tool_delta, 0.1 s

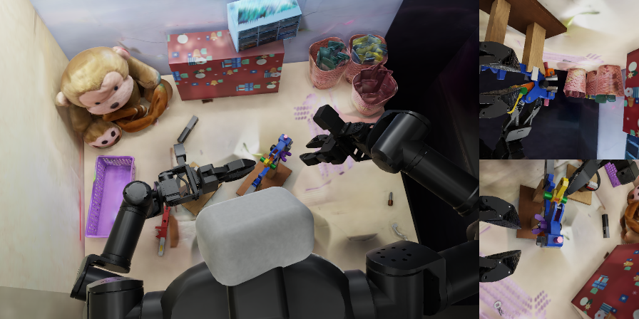R 175 1094 439, -48 84 24, 53 5 85, 35. L 15 1116 403, 92 16 35, 12 -99 11, 26. Camera 1266, -2 93 35, 100 2 0

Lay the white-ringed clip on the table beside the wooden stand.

R493525506500494501501 L500500500500500500501
